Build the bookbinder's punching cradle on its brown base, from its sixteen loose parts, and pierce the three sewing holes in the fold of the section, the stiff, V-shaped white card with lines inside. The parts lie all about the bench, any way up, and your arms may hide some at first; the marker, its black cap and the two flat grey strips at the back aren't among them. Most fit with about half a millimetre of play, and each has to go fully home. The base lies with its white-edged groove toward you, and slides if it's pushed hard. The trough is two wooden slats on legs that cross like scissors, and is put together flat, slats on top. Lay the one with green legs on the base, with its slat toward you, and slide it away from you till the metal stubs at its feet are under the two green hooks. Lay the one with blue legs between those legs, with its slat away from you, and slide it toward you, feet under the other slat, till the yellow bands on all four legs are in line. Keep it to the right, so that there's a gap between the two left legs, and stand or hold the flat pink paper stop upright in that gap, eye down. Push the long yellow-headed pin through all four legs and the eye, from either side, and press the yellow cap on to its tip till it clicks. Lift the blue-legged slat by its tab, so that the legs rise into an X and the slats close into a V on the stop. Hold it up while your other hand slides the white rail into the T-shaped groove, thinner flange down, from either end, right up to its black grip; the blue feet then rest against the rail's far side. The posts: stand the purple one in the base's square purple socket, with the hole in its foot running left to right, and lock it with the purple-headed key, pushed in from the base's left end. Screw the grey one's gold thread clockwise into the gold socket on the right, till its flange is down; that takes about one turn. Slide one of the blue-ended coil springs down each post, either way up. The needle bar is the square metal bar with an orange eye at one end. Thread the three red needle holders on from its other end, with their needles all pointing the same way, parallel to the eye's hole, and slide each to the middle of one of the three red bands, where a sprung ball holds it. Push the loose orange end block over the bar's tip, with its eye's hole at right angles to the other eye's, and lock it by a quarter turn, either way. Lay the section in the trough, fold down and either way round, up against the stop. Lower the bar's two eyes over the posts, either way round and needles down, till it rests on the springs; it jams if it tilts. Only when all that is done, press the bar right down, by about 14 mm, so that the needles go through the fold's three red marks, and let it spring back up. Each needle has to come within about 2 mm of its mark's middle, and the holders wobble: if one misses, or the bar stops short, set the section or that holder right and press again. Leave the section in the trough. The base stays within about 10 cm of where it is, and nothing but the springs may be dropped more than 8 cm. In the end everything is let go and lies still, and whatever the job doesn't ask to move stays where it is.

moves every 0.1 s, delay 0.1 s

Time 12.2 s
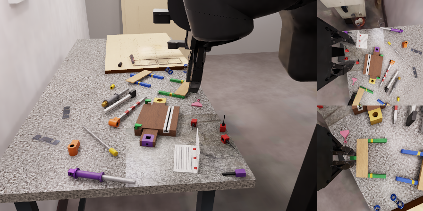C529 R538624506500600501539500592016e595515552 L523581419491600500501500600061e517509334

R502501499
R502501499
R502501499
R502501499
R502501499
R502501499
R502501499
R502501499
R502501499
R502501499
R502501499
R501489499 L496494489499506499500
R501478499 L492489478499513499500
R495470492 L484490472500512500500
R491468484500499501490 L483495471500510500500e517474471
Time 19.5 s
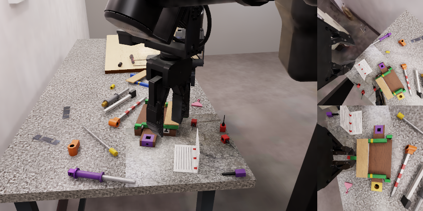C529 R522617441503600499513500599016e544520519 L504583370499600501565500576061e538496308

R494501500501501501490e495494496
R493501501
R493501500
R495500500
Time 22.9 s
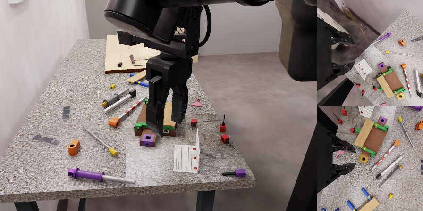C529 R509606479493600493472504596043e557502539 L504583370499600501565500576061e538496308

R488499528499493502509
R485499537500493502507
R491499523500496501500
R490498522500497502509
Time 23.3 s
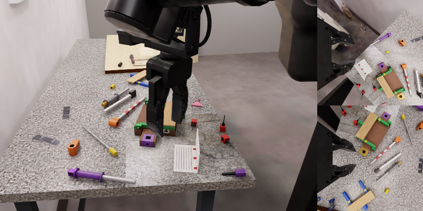C529 R505606489492599492463504593051e559500541 L504583370499600501565500576061e538496308

R489500529499494502509 Le499495501
R486500537500493502507 Le499494501
R492499522500496501500 L498499501
R492499521500496501509e507504504 L498499502
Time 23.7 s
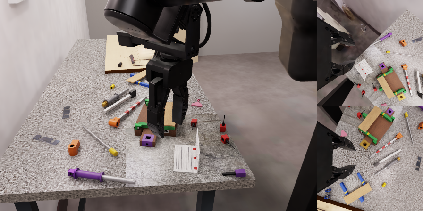C529 R500606500490599490454504589060e562499543 L504584370499600500564500577061e538495308

R490501529499493501508e509504505
R489502534499494502506
R495502521500497501500
R494502522499496501506
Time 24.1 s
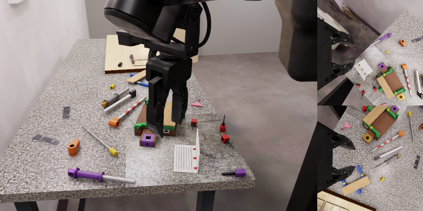C529 R497606511489599488447504584067e565500544 L504584370499600500564500576061e538494308

R489502529499493502506
R488502538500493502505
R494501522500496500500
R494502523500496501500
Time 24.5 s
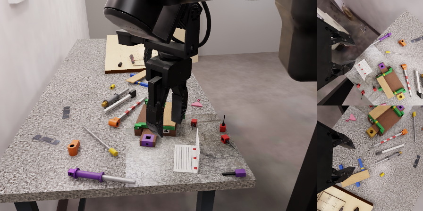C529 R493607521488598486439504579072e567499545 L504583370499600501565500576061e538494308

R490503528499493502500
R489504537500493502500
R494503524500496501500
R493504523500496501500e501508500
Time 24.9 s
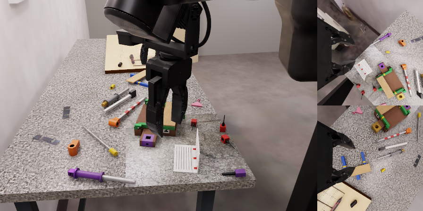C529 R489608531487598484431503572073e567499546 L504583370499600501565500576061e538494308

R490505527499492501500e499511499
R492507528499493501500
R494506522500495501500
R495507517500495501500
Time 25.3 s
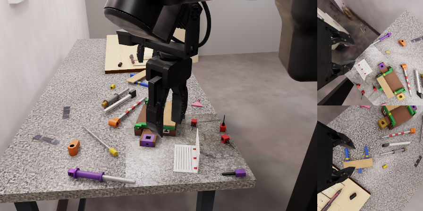C529 R485609541486597481424502565073e566502545 L504583370499600501565500576061e538494308

R496508514499495501500
R498509512500495501500
R499507511500496500500
R499506508500497500500
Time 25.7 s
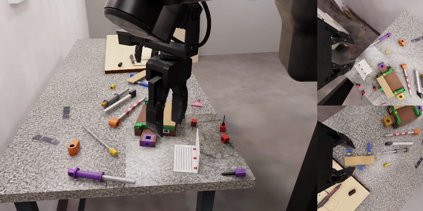C529 R483611546486597479419501559073e565505544 L504583370499600501565500576061e538494308

R498505508500498500500
R499505506500497500500
R499505507500497501500
R499505506500498500500
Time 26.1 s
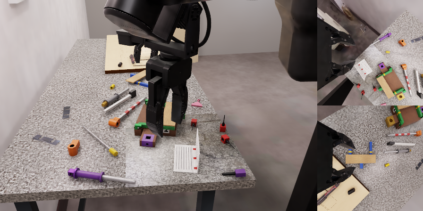C529 R481612549486597478416500555073e563507542 L504583370499600501565500576061e538494308

R500504504
hold
hold
hold
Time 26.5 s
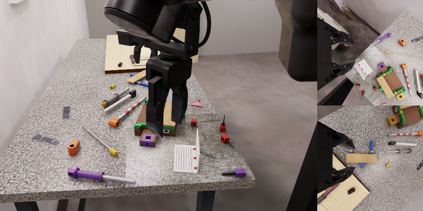C529 R481613550486597478416500554073e561509541 L504583370499600501565500576061e538494308

R499510498500499500487
R498516497500499500487
R499519496500500500489
R499515497500501500495
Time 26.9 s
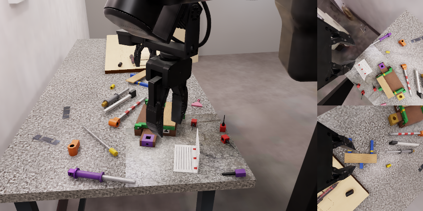C529 R481617549486597478415500553063e560511539 L504583370499600501565500576061e538494308

R499512498
R499507498
R499506499
R499507499
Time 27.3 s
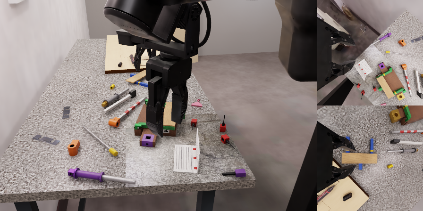C529 R480621549486597478415500553060e558514537 L504583370499600501565500576061e538494308

R499508498
R499508498
R499506498
R500504498
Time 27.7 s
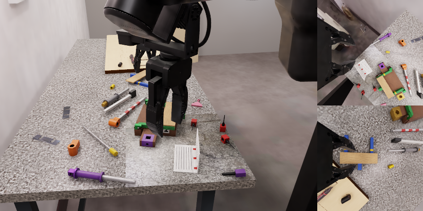C529 R480624548487597478415500553060e557516535 L504583370499600501565500576061e538494308

hold
R499500500499500500460
R499500500499500500460
R499500500500500500460
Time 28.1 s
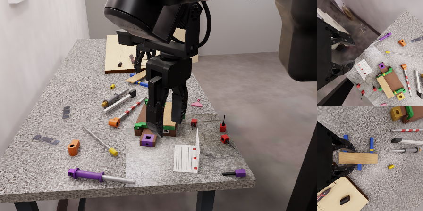C529 R480624548487597478415501553049e557517535 L504583370499600501565500576061e538494308

R500501499500500500460
R500500499500500500460
R500500499500500500460
hold
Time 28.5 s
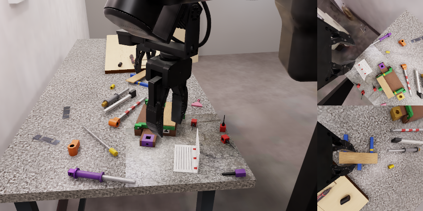C529 R480624548487597478415501553047e557517535 L504583370499600501565500576061e537494308

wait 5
R500490500 L501497503500508500500
R500479500 L502494506500516500500
R498475488500498501490 L501494510500517501500
R497477475500495501490 L501497511500514501500
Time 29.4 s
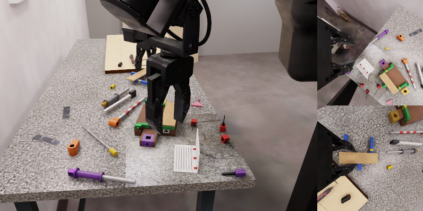C529 R481620547487597478415501553047e558513537 L504582372499600501575501567061e535494310

R497482469499494501490 L503500509500512499500
R496485469500495501490 L504501510500512499500
R498489468500495501490 L503501511500513500500
R497490465500495501490 L504501512500513500500e490494510
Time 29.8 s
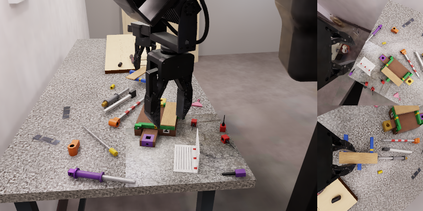C529 R480615534489597477412501547047e560507541 L505582376498600501585501552061e531493313

R497492467500496501490 L504502513500513500494e490492510
R497492465500496501490e500501500 L503501512499513500494
R497493465500496501490e499502499 L503501512499512500495
R498494461498496501490 L503502513500513500500
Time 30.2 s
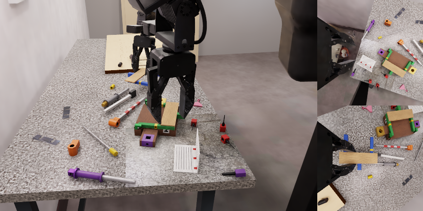C529 R480612521490597477409500542047e560505541 L506583380499600501593501536056e527491317

R499496463499496500490 L505504514500513500500
R497495463500496500490 L506504514500512500500e492490511
R496494463500496501490 L506505513500513499495e492486512
R496494462499496501490 L502502512499513501495
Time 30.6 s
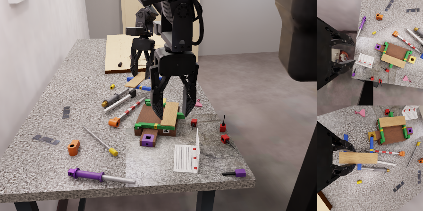C529 R480611506491597476407501537047e557505539 L508585386500600502598500518055e524491321

R497494463499496501490 L502502514500512501500
R496495463500496501490 L504504514500513500500
R497495462500496501490e490507490 L505505514500513499500e492489514
R497495463499496501490e491509489 L506505515500513499500e492486515
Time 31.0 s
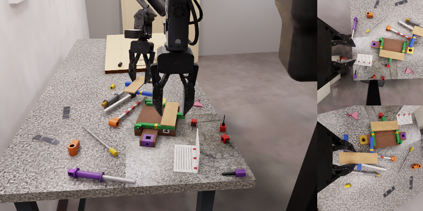C529 R480610492492597476405500532047e553505535 L508586392499600502600501500051e521488326

R499498462499496500490 L503503512499513501494
R499500462500496500490 L503503514499513501494
R498499461499496500490 L504505513499512500500
R499500463499496500490 L504505514500512500500
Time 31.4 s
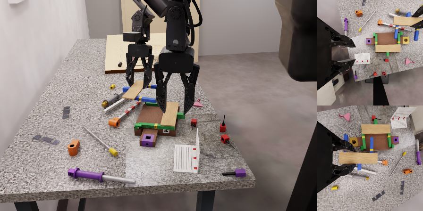C529 R479609477493597475404500527047e549508530 L510587398499600501598501482046e518485332

R499501463499496500490 L505506514500513500500
R499501463499496500490 L505505513499512500500e494491516
R498505464500495501490 L505506513499512499495e494492516
R498509465500494501490e489514479 L502505514500513500495
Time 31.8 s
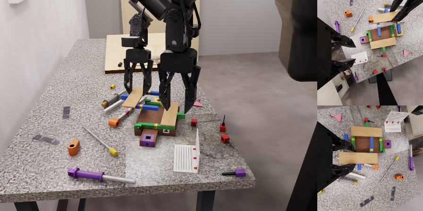C529 R480610463495596474402500520047e543509523 L512590404500600502593501464045e515483337

R499510468500495500490e491515479 L502505512500512500500
R500506481 L504507515499514500495
R499502494 L505508519499517500500
R497500501 L505509521499519500495
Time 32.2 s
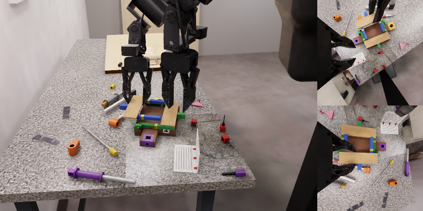C529 R480613453497596474401500515047e540513517 L513592410500600502584501446039e513481344

R498499500 L503509520500518501500
R498499500 L503510519500518500500e494502520
R498499500 L504510519499518500500
R498499500 L505511519499517500500
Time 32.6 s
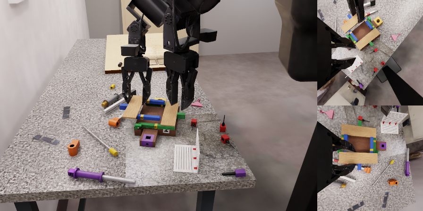C529 R480613453496597474401500515047e540513517 L515595419500600502566501425036e511480353

R498499500 L506511519499518500500
L504512518499518500500
L504512519499518500500
L504512518500518500500e497510517
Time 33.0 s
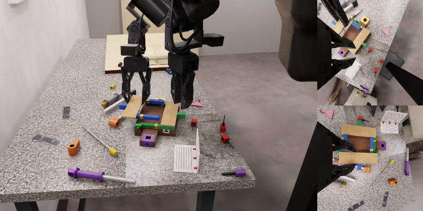C529 R479613453496596474401500515047e540513517 L517599428500600501543501410036e509480363

L504512518500518500500e497514514
L505513517499517499500
L504512516500516499500
L502508509500510500500
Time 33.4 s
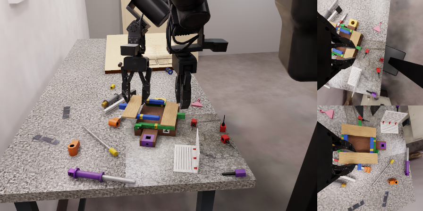C529 R479613453496596474401500515047e540513517 L519604435501600501518501402036e508484369

L501507506499509500500e498514502
L502507508500510500500e498517500
L503508509501508499500
L502506506500506499500
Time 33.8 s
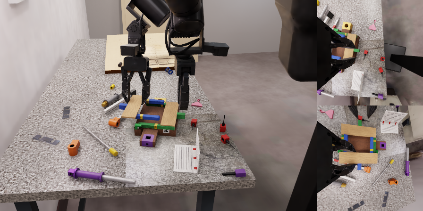C529 R479613453496596474401500515047e540513517 L519606438500600501503501400036e508487372

L500505504500507500500
L500506503500508500500e499515497
L500507503500509500500e499519496
L503508505500508499500
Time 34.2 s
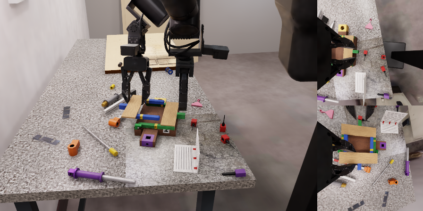C529 R479613453496596474401500515047e540513517 L519608440500600500490500400036e507490373

L502505503500504499500
L500502502e500505499
hold
hold
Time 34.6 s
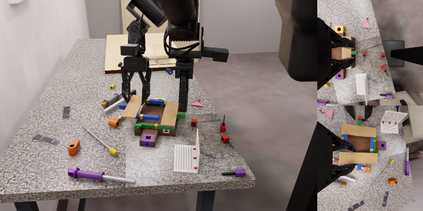C529 R479613453496596474401500515047e540513517 L520610441501600500484500401036e507493373

hold
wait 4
L500506500500500501490
L499511500500500501490
L500512500500500500493
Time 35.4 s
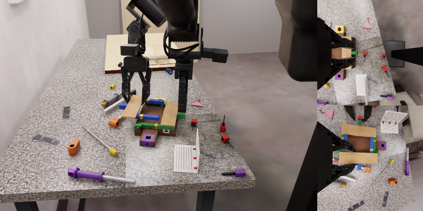C529 R479613453496596474401500515047e540513517 L520611441500600500485500401031e507495372

L500507500e500516494
L501506500e500518492
L503508500
L502508500
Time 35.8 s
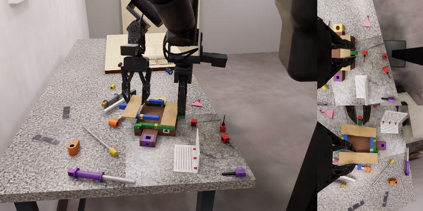C529 R479613453496596474401500515047e540513517 L519614441500600500485500401027e507500371

L501507500
L501508500e501514496
L501506500e501514494
L502503500
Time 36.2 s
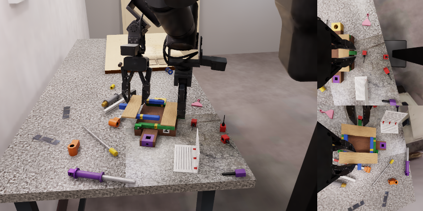C529 R479613453496596474401500515047e540513517 L519617441500600500485500401027e508503371

hold
L500500500500500501473
L500500500500500501473
L502500500500500500482
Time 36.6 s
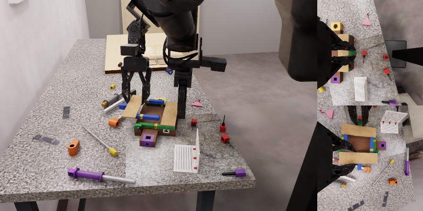C529 R479613453496596474401500515047e540513517 L519617441500600501485501401017e508504370

L501500500500500500485
L501500500500500500485
L501500500500500500485
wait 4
R501509499
R502518499501499500490
R505516499
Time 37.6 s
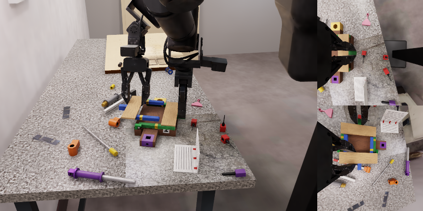C529 R479615453496596474401500515047e540514516 L519617441499600501485501401016e508504370

R505509500
R509504500
R515504499
R520503499
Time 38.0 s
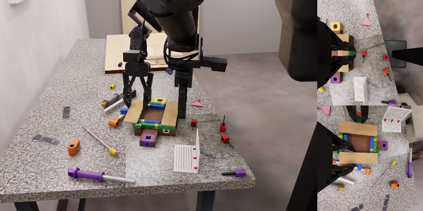C529 R481617452495597475401499514047e541516516 L519617441500600501485501401016e508504370

R520503499
R517503498
R515503498
R515503498
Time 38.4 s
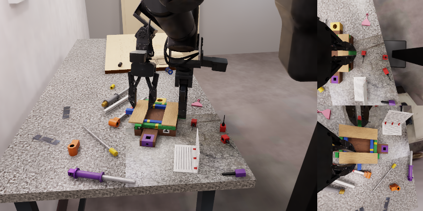C529 R485617452494597475401498515047e542516518 L520617441500600501485501401016e508504370

R515503498
R514503498
R513503499
R512503500
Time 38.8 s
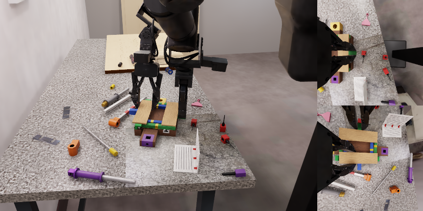C529 R488617452495597475401498515047e543516520 L520617441500600501485500401016e508504370

R512503500
R513503500
R508502500
R505502500
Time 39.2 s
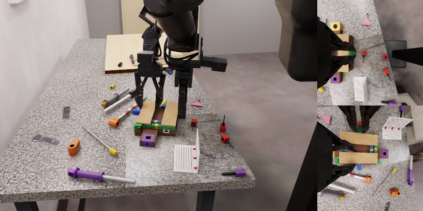C529 R491618452495597475401499514047e544516521 L519617441500600501485501401016e508504370

R504502501
R504502501e503505502
R504502500
R503502500
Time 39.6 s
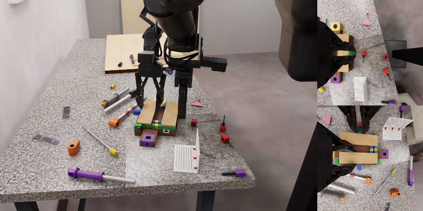C529 R491618452496597475401499514047e544517521 L519617441500600501485501401016e508504370

R503502500
R503502501
R503502501
R503502501
R503502501
R503502501
R502502501
R502502500
R502501500
R502501500
R502501500
R501501501
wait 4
L498500500
R499501501 L497500501
L497500501
L498500500e500503497
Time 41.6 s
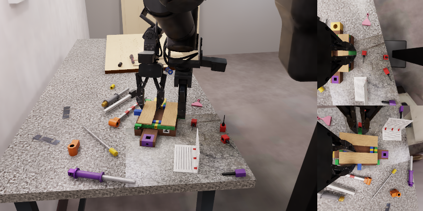C529 R492618452496597474401500514047e545517521 L519617441500600501485500401016e508505370

Le500503496
hold
hold
hold
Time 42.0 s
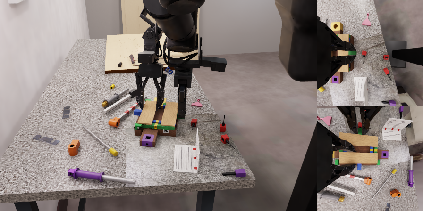C529 R492618452496597474401500514047e545517521 L519617441500600501485501401016e508505370

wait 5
R499500501500501500517
R499500501500501500517
R499500501500501500515
R497498499500500501507
